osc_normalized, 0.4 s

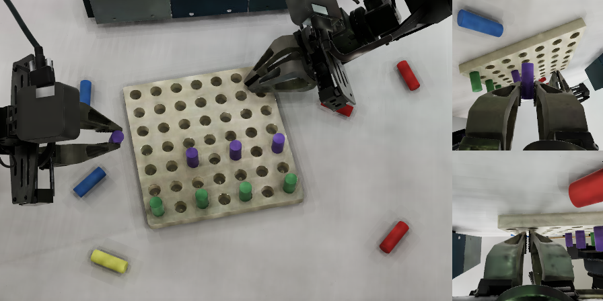R 401 -31 28, -17 82 -55, -98 -18 3, 2. L 304 135 74, 23 -72 -66, 95 4 30, 12. Camera -1 5 702, 42 0 -91, 0 -100 0

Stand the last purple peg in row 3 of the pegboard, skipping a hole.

[0.002, 0.001, 0.004, 0.000, 0.000, 0.000, 0.98, -0.053, -0.062, -0.013, -0.110, 0.220, 0.099, 1.00]
